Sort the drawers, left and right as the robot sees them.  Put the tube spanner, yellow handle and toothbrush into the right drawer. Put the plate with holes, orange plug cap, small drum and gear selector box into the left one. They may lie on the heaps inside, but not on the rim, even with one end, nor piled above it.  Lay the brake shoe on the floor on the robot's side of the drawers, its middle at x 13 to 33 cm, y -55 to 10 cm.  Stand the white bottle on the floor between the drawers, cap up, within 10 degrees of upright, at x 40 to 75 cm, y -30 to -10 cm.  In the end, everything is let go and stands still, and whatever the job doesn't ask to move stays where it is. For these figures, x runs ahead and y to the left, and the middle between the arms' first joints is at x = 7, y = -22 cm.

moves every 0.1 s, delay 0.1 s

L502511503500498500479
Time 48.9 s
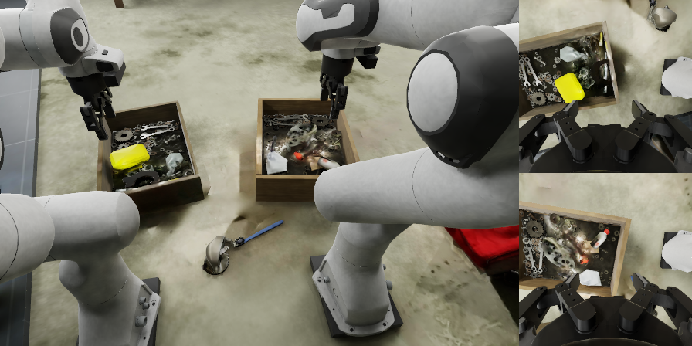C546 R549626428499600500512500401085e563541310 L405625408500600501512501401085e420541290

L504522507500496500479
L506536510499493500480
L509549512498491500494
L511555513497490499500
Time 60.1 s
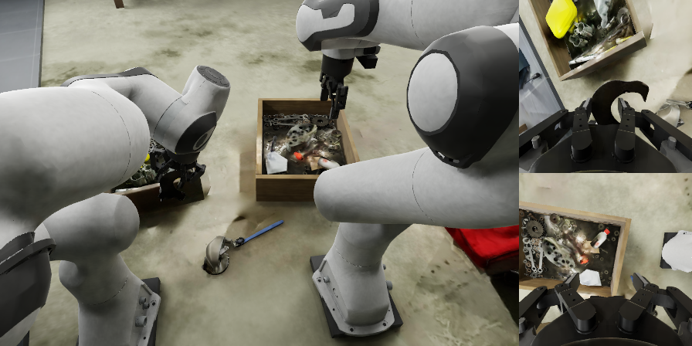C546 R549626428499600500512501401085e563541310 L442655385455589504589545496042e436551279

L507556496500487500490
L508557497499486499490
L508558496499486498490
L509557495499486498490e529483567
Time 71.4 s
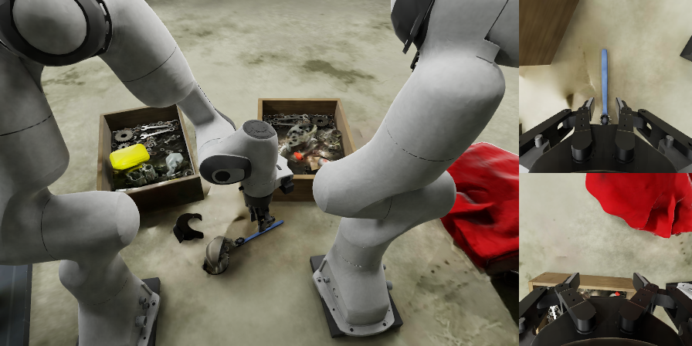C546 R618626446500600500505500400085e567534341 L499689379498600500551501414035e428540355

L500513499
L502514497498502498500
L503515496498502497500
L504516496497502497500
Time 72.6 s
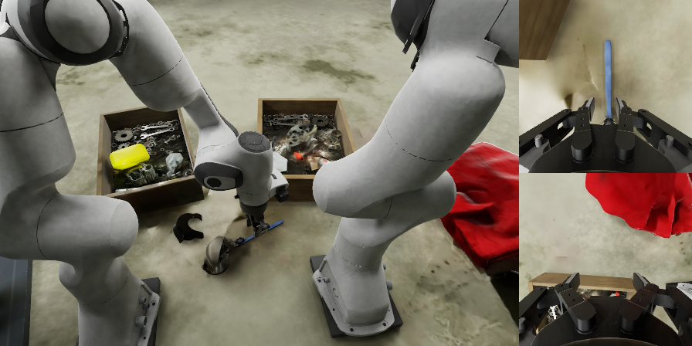C546 R618626446500600500505500400085e567534341 L496696379498600502549503413035e431543360

L509514500497501498500
L509514500497501498500
L509513500497501498500
L509513500497501498500
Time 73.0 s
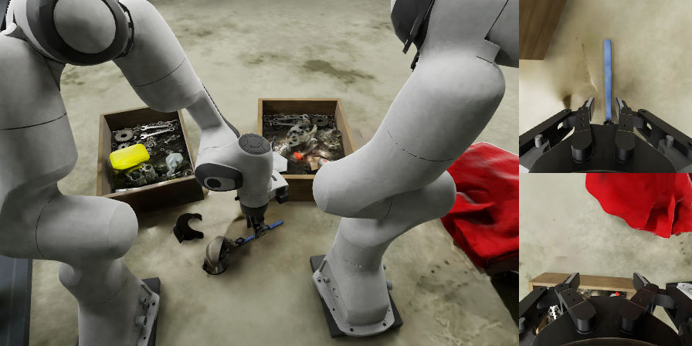C546 R618626446500600500505500400085e567534341 L496697379498600502549503413035e432544362

L509513499497501498500
L509513499497500498500
L508513499497500498500
L508513499497501498500
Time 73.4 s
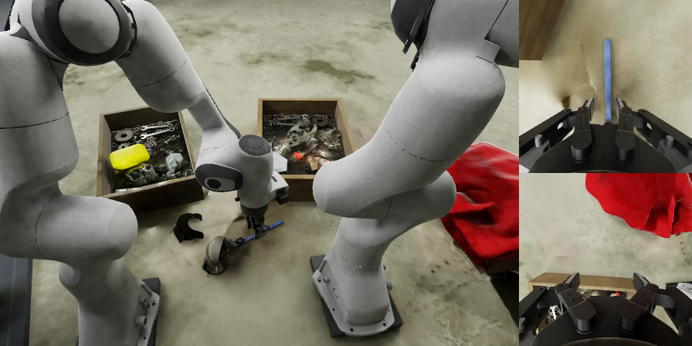C546 R618626446500600500505500400085e567534341 L496698379498600502550503413035e432545363

L508513500497501498500
L508513500497501498500
L508513500497501498500
L508512499497501498500
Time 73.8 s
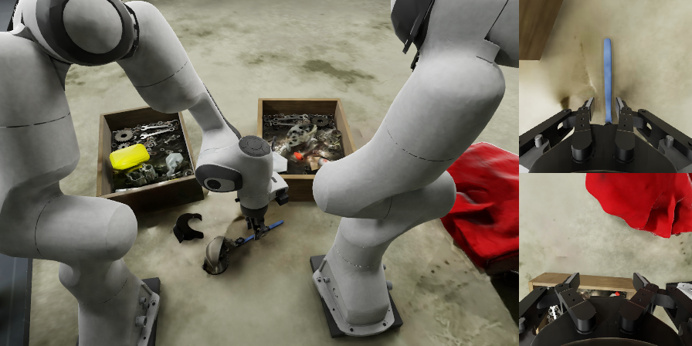C546 R618626446500600500505500400085e567534341 L496699379499600502549502413035e432546364

L508512499497500498500
L508511499
L508510500
L508510500
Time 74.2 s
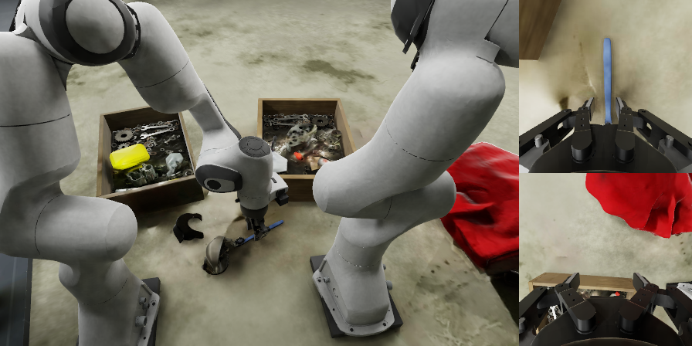C546 R618626446500600500505500400085e567534341 L497700379499600501550502413035e433546365

L507509499
L505508499
L503505498
L500500500
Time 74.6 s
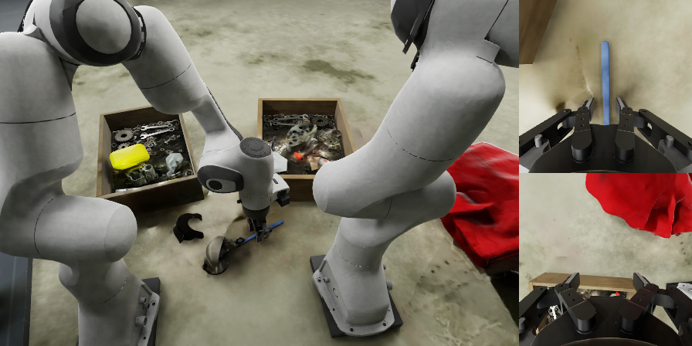C546 R618626446500600500505500400085e567534341 L498702379500600500549500413035e433548367

hold
L500499500
L499498499
L499497499
L499496499
L498496499
L498495498
L498495498
L498495498
L497495498
L497494498
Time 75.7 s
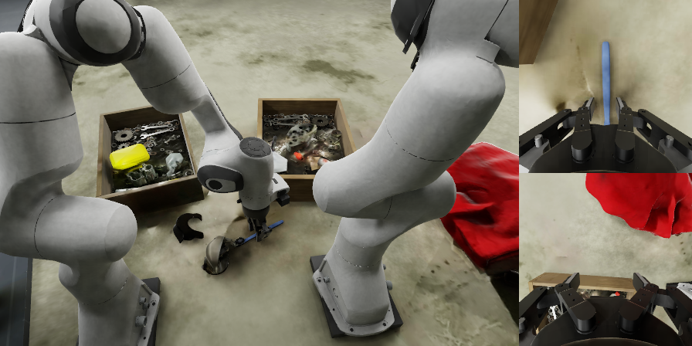C546 R618626446500600500505500400085e567534341 L498701379500600500549500413035e433548368

L497494498
L495495499500501501465
L494497499501501501465
L493498499501501502465
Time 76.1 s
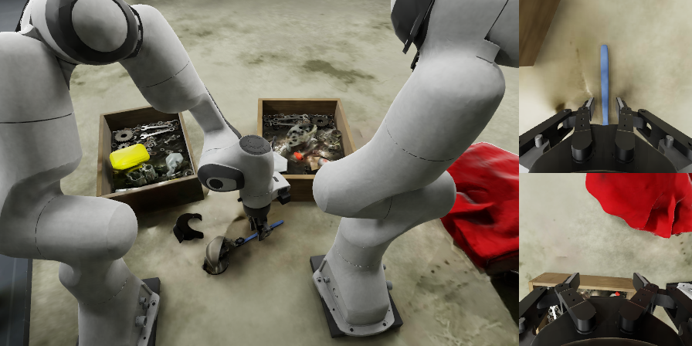C546 R618626446500600500505500400085e567534341 L499700379501600499550498413021e432548368

L493498498501501502479
L493498499501501502489
L493498499501501502489
L493498499502500502489
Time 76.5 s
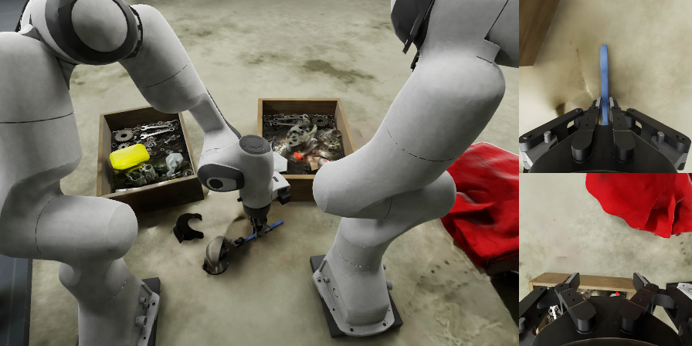C546 R618626446500600500505500400085e567534341 L499700379501600499549498413011e432548367

L494498499
L496498500
L498498501
L501498502
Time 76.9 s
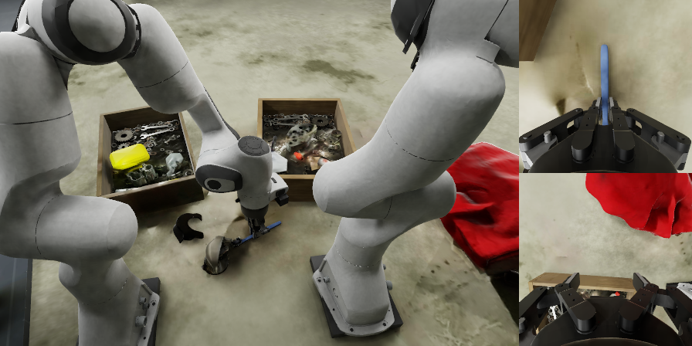C546 R618626446500600500505500400085e567534341 L497700378500600499549500413011e432547366

L502498502
L503499501
L503500501
L503500501
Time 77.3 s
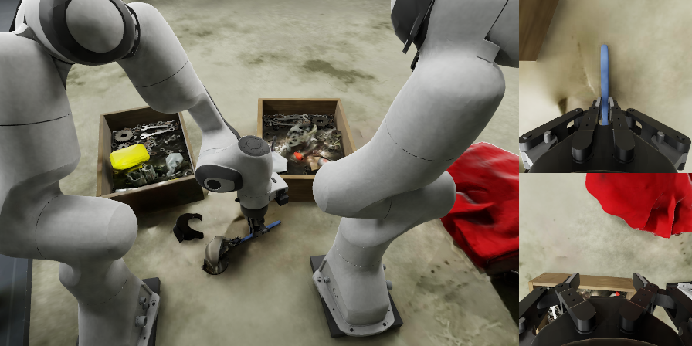C546 R618626446500600500505500400085e567534341 L497700378499600500549501413011e432546365

L502501501
L501501502
L501501502
L501501502
